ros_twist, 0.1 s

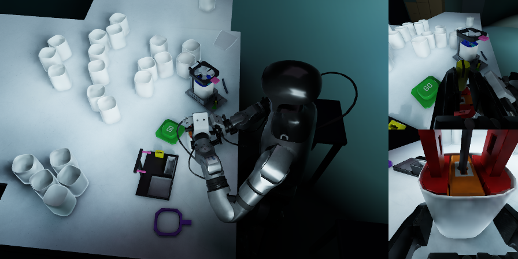R 277 -34 40, 77 55 -32, 58 -81 0, 72. L 284 -31 172, 46 -86 -21, -88 -47 1, 16. Camera 58 608 1090, 20 -53 -83, -94 -35 0

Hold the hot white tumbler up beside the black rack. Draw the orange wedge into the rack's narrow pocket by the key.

right_twist: {linear: {x: 0.010, y: -0.019, z: -0.005}, angular: {x: -0.05, y: -0.01, z: -0.04}}
right_gripper: {position: 0.059}
left_twist: {linear: {x: 0.000, y: 0.000, z: 0.000}, angular: {x: 0.00, y: 0.00, z: 0.00}}
left_gripper: {position: 0.000}
